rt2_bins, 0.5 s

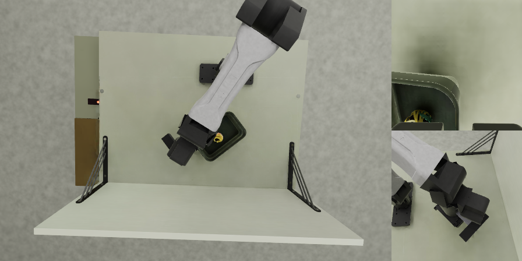R 184 -53 72, 13 13 -98, -75 -63 -18, 3. Camera 154 -112 717, 8 1 -100, -4 100 1

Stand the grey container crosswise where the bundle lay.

0 119 86 128 128 128 81 255
